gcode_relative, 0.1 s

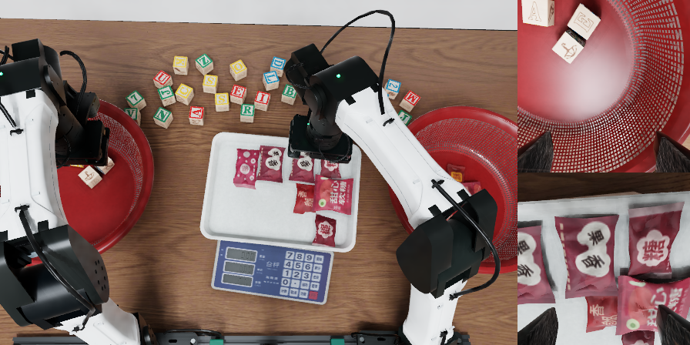R 343 -66 160, -1 -1 -100, -12 -99 1, 61. L 320 343 185, 0 0 -100, 0 -100 0, 62. Camera 27 70 913, 35 -4 -94, -1 -100 4

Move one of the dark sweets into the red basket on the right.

T1 G91 G1 X1.2 Y3.6 Z-9.7 A-0.2 B0.3 C0.0 S55.7
T2 G91 G1 X0.0 Y0.0 Z0.0 A0.0 B0.0 C0.0 S62.1
